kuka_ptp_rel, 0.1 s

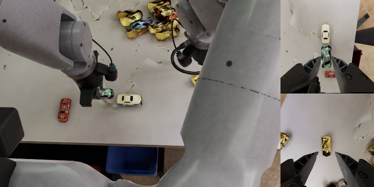R joints 18 -72 -74 -87 39 -3 30, 407 -211 55, 0 -1 -100, 82 58 0, 46. L joints 153 99 -107 -103 -103 14 -12, 329 67 73, 0 0 -100, -100 0 0, 29. Camera -3 -202 864, 38 18 -91, 7 -98 -16

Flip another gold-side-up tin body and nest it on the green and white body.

R: PTP_REL {A1 0.01, A2 -0.02, A3 0.01, A4 0.07, A5 0.00, A6 -0.06, A7 0.10}
R: GRIP(45.8)
L: PTP_REL {A1 0.09, A2 0.06, A3 -0.13, A4 0.08, A5 0.00, A6 0.13, A7 0.04}
L: GRIP(26.8)
